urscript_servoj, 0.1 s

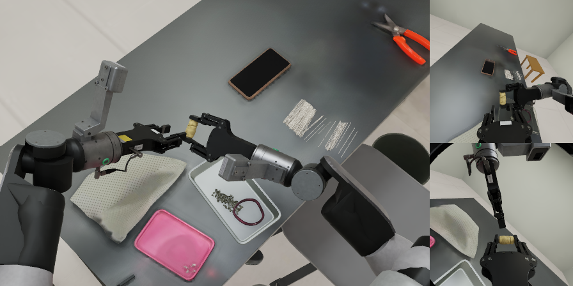R joints -19 20 9 -128 -17 12 23, 470 -209 150, 95 29 -9, 28 -75 60, 40. L joints -91 12 95 -60 -83 36 -48, 485 -166 174, -13 -82 -56, -93 -9 34, 39. Camera 127 62 965, 32 -31 -90, -70 -72 0
servoj([-0.3356, 0.3471, 0.1511, -2.2413, -0.2908, 0.2159, 0.4062]) # right
rq_move(111) # right
servoj([-1.5910, 0.2084, 1.6545, -1.0389, -1.4519, 0.6342, -0.8339]) # left
rq_move(113) # left

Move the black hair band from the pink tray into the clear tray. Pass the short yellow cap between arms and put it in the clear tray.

servoj([-0.3231, 0.3514, 0.1386, -2.2306, -0.2929, 0.2021, 0.4077]) # right
rq_move(255) # right
rq_move(109) # left
